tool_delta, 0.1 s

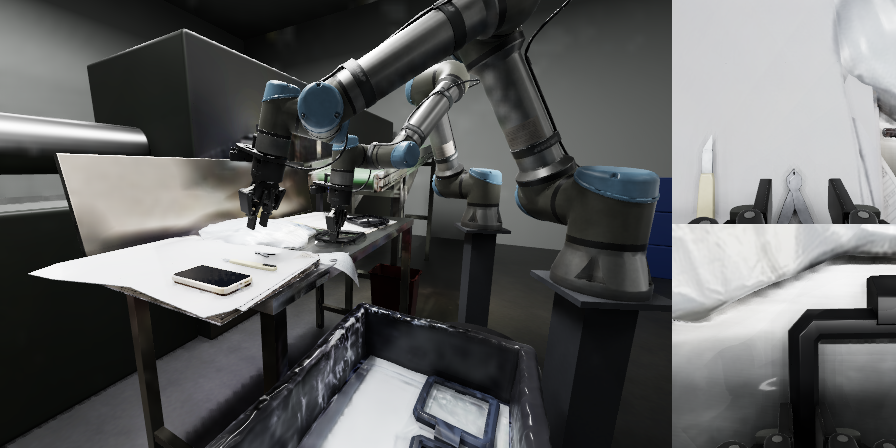R -6 218 922, -13 99 5, 38 0 92, 17. L -194 129 701, -27 95 14, 47 0 88, 38. Camera 238, 0 18 98, 100 0 0

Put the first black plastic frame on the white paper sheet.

R500500500500500500483 L501499499500500500499
